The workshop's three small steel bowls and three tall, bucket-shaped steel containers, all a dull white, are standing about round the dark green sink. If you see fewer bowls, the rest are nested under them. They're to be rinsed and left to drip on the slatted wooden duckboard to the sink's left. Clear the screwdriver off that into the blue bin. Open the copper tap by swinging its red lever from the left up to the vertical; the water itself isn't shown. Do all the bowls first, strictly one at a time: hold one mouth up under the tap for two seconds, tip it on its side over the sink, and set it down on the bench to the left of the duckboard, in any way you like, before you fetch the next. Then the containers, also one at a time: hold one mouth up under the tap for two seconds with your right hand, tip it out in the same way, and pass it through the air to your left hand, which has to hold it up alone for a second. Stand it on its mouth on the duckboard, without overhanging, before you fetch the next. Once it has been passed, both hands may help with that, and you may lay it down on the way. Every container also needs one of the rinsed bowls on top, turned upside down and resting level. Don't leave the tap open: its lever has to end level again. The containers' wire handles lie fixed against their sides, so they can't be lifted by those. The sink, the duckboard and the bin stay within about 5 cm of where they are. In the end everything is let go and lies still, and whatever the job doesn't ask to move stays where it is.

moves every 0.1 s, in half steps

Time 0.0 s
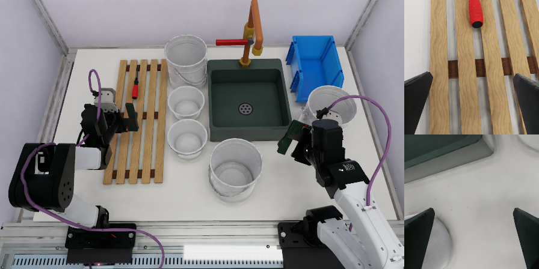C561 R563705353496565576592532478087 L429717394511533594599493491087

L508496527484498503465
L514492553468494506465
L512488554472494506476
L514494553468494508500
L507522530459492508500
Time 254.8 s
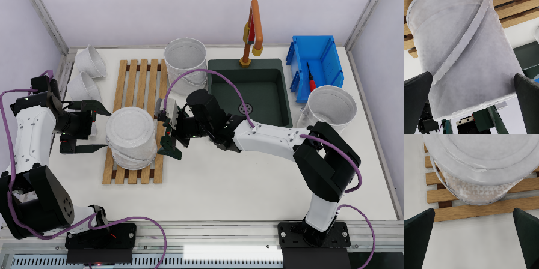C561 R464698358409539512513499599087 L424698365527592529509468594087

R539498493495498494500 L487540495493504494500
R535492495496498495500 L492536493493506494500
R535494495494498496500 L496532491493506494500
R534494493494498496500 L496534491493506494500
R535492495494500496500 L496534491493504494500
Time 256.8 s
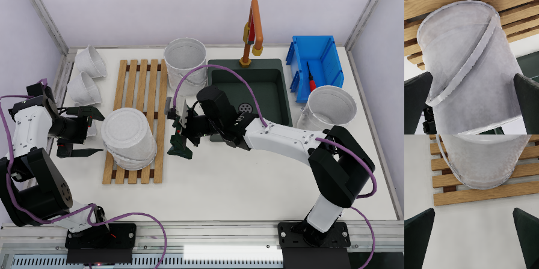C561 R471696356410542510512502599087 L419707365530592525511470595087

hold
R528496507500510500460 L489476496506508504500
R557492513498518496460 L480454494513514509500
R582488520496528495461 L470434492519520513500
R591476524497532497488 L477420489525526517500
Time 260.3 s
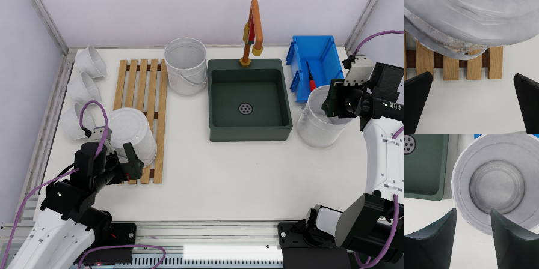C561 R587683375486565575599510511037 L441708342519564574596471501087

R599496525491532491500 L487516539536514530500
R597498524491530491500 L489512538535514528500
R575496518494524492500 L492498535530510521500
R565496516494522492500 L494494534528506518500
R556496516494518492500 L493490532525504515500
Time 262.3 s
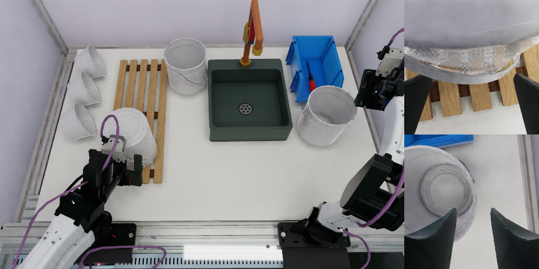C561 R613685380510572569598502482037 L437720348516552584598500481087

R507496506 L501490506
R504496505 L499494503
R502498504
hold
hold
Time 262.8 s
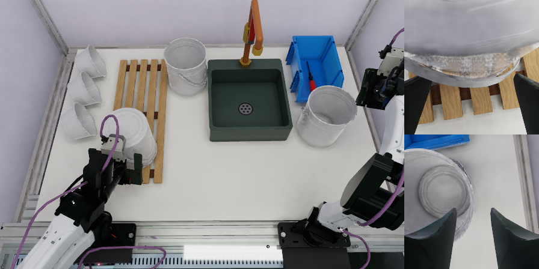C561 R614685380513572568598502480037 L437719349515550585598501482087

hold
L502500519
L503500540
L505500568497498499500
L508494589502498499500
L516474577510502498500
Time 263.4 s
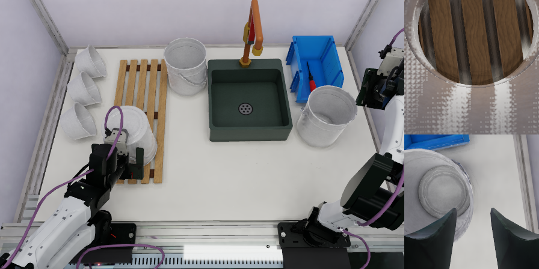C561 R614685380513572568598502480037 L436725355511559580599501486087

L517452594522500494500
L515452599522498494500
L509460591518498496500
L509456606518496496500
L507458607519496498500
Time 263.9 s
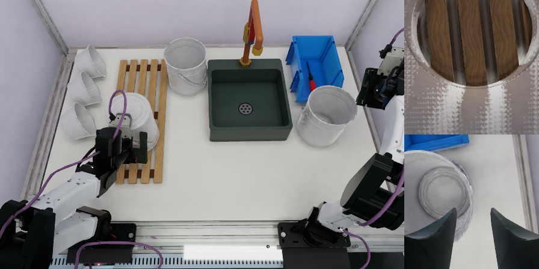C561 R614685380513572569598502480037 L438725366510559580599500488087

L505456597519496498500
L505456606519496498500
L504458608517494499500
L503460598517494499500
L501464603515494500500
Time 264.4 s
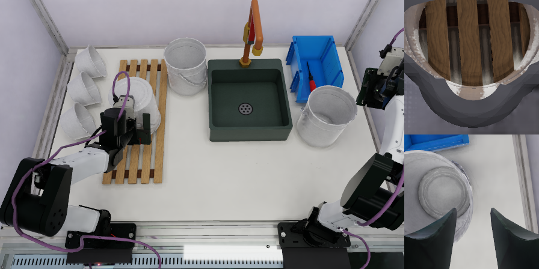C561 R614685380513572569598502480037 L439723383507557582600500492087

L499466602515494500500
L497468594513494499500
L495470599513496499500
L495472599511496499500
L495472590511496499500
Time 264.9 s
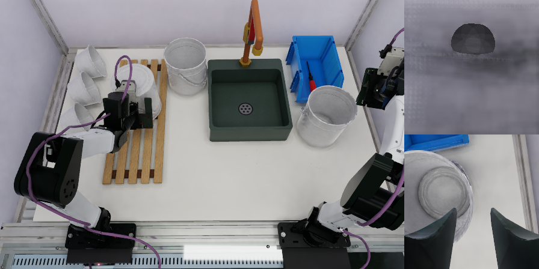C561 R614685380513572569598502480037 L439723396505556583600500495087

L496474597511496499500
L496476597509498500500
L496478588509498500500
L495482588507498501500
L493484580505498502500
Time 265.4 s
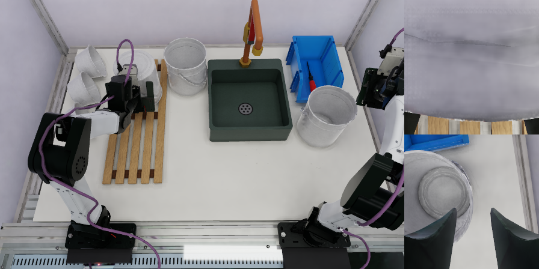C561 R614685380513572569598502480037 L440721412503554584600499497087

L493486580
L492490559
L491494546
L490494540
L490494544
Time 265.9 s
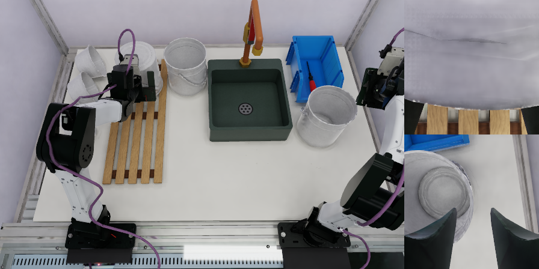C561 R614685380513572569598502480037 L440721421502553585600499498087

L491494542
L491496537501500502500
L493498532
L492498530
L491500528
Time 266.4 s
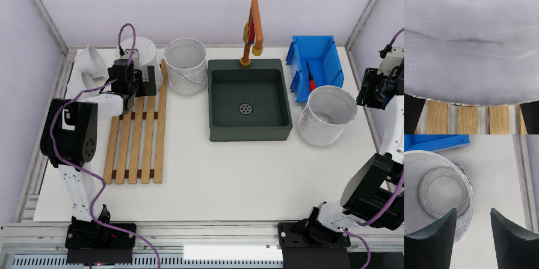C561 R614685380513572569598502480037 L440720427502552585600499499087

L491500528
L490500522
L491502518
L490502511
L490502511
L490502511
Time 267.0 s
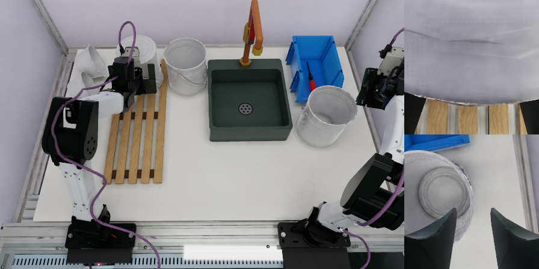C561 R614685380513572569598502480037 L440720428502552585600499499087

L490502511
L491502509
L492500506
L495500503
L494500501
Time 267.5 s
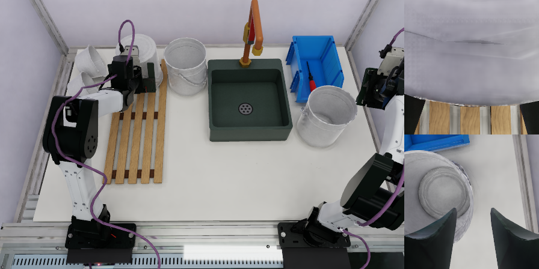C561 R614685380513572569598502480037 L440720430502552585600499498087

L496500500
L496500500
L496500500
L496500500
L496500500
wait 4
L496486473
R500504500 L496470449
R501504502 L496458425
R500520509 L502444413
R499532516 L517432422507502497500
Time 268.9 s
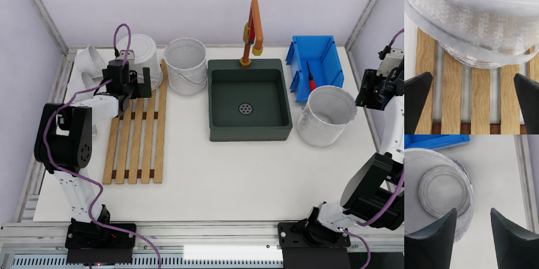C561 R614687380513572568598502480037 L436716421498553585600502501087

R500530515 L522450443505504496500
R500534520 L526476457500506496500
R500532524 L527498468497506495500
R497536523 L528508470496508495500
R498534521 L529502471497508495500
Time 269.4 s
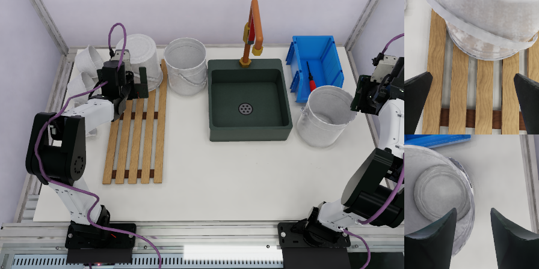C561 R614694381512573568598502481037 L434712418496552586600503503087

R500526520 L530496475499508494500
R504518518 L531494477499508494500
R502516514 L531494477499508494500
R501518513 L532492479499508494500
R501520511 L527492483501506493500
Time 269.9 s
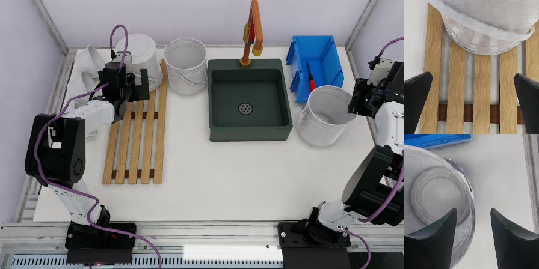C561 R614698382512572568598502481037 L435712416497552585600503502087

R501518511 L520492491502504495500
R501512511 L509498496
R501508511 L506502499
R501504511 L504502500
R500504509
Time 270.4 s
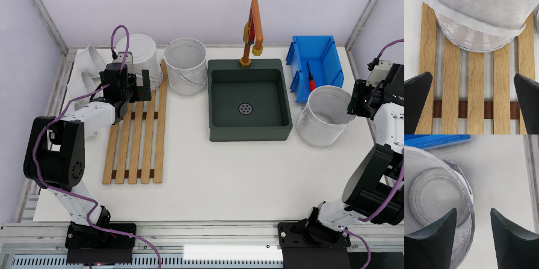C561 R614699383512571569598502481037 L437711415499552585600501500087

R499504507
R499506507
R498506505
R502502504
hold
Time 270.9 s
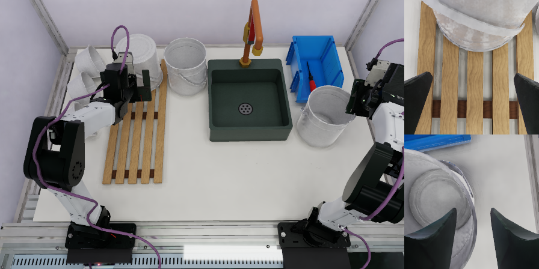C561 R614700383513572568598502480037 L438711415500552585600500500087

hold
hold
hold
hold
hold
hold
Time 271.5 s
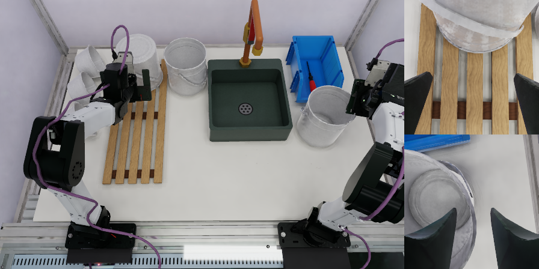C561 R614700383513572568598502480037 L438711415500552586600500500087

R500498500500500500463
R500498500500500500463
R500498500500500500477
hold
hold
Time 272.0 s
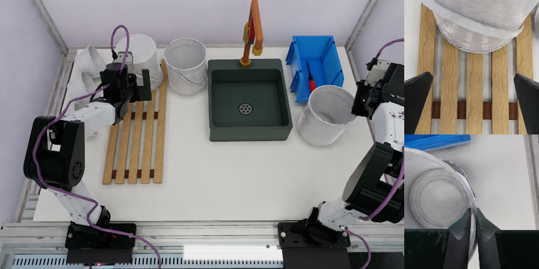C561 R614700383513572568598502480004 L438711415500552586600500500087

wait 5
R500494500
R500490500
R500466500
R500440500
R499396503
R500354509506498499496
R500370515513496499496
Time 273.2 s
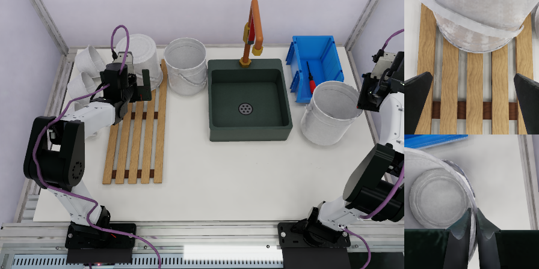C561 R614692382514576564598501478004 L438711415500552586600500500087

R497412512513496499496
R492466502505496502496
R488486497502496504496
R493480503505496502496
R497474512511496499496
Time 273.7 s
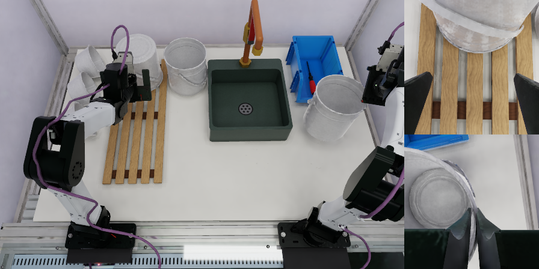C561 R614685382514576564598501478004 L438711415500552586600500500087

R498472514513496499496
R498472514513496499496
R498472514513496499496
R500474513511498499496
R501476513510498498496
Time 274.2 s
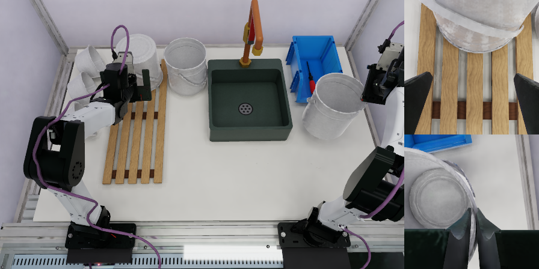C561 R614683383512574566598502480004 L438711415500552586600500500087

R503480507507500497496
R502490504
R501494497
R501496497
hold
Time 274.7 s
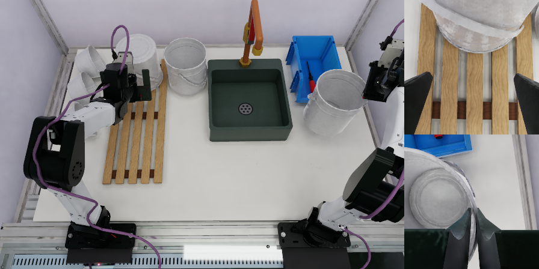C561 R614681384513572568598502480004 L438711415500552586600500500087

hold
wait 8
R478474475501488497496
R455444450504474494496
R424420449499464494496
R399408458495458494496
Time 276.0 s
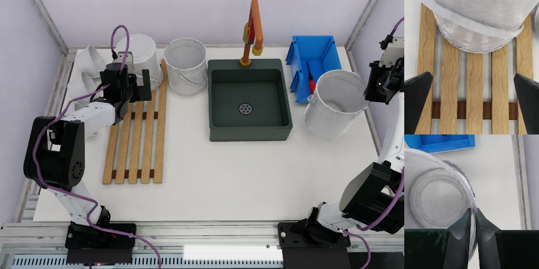C561 R611675380512570570599499485004 L438711415500552586600500500087

R392432495487460495496
R392472519479462497496
R411510521471472498496
R428542531466480498496
R440552537467484495496
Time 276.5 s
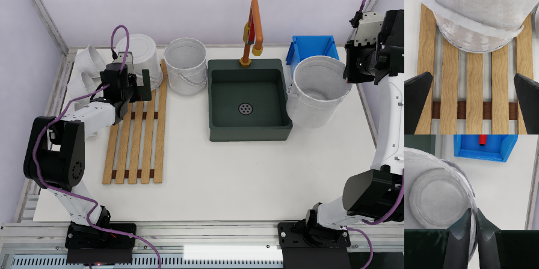C561 R590661385498571570599494510004 L438711415500552586600500500087

R442548542473486495496
R438542546481486498496
R437540549487486500496
R441538545487488501496
R438534551491488504496
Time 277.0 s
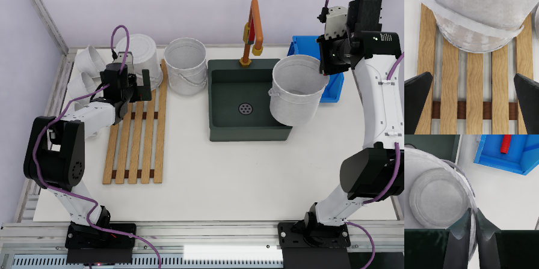C561 R578666394491576564597494522004 L438711415500552586600500500087

R436532556495488504496
R438530553496488506496
R434528557499486507496
R434526557499488507496
R434524557500488509496
